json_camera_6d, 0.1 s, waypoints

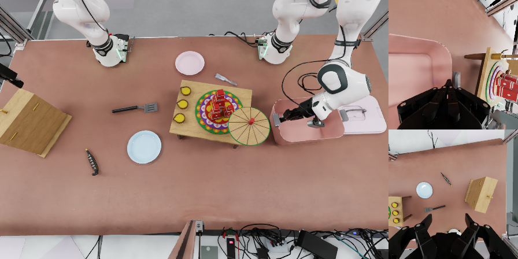R -601 -146 634, 6 34 94, -99 -10 10, 89. L 427 -46 961, -55 34 76, -83 -13 -54, 1. Camera 1046, -2 -34 -94
{"right": {"position": [-0.601, -0.146, 0.634], "rotation": [-0.123, 0.934, -0.334, -0.991, -0.096, 0.097], "gripper": 0.089}, "left": {"position": [0.427, -0.046, 0.961], "rotation": [0.084, 0.932, -0.351, -0.830, -0.129, -0.542], "gripper": 0.001}}

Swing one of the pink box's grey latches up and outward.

{"right": {"position": [-0.601, -0.146, 0.634], "rotation": [-0.123, 0.934, -0.334, -0.991, -0.096, 0.097], "gripper": 0.089}, "left": {"position": [0.405, -0.053, 0.947], "rotation": [0.089, 0.937, -0.338, -0.840, -0.112, -0.531], "gripper": 0.000}}
